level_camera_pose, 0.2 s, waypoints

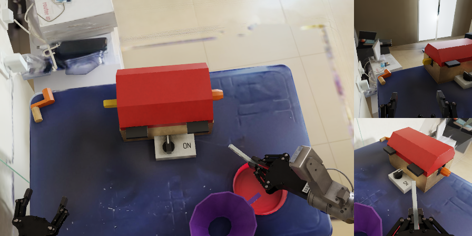R 168 856 227, -72 46 52, 58 0 81, 7. L -271 843 148, 21 9 97, 98 -1 -21, 69. Camera 988, 0 93 36, 100 0 0
R542714307428546552558500581007 L432711287521509597598499479069

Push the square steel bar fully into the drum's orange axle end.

R551713306429548551558500581000 L432711287521509597598500479070
